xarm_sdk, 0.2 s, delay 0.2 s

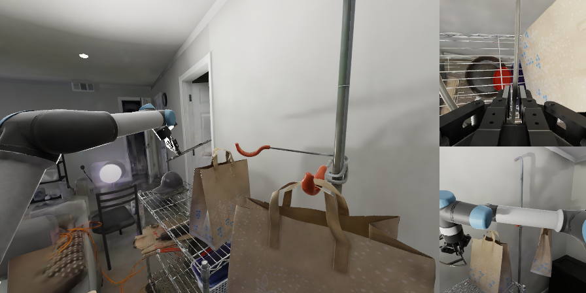R 569 489 375, 44 -28 -85, -6 -96 28, 9. Camera 198 -420 554, 58 80 -16, 80 -59 -3
arm.set_servo_cartesian([569.1, 489.0, 375.4, 161.8, -25.9, 4.7])
arm.set_gripper_position(90)

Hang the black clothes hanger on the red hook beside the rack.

arm.set_servo_cartesian([553.2, 411.9, 474.1, 148.4, -29.4, 16.9])
arm.set_gripper_position(1)
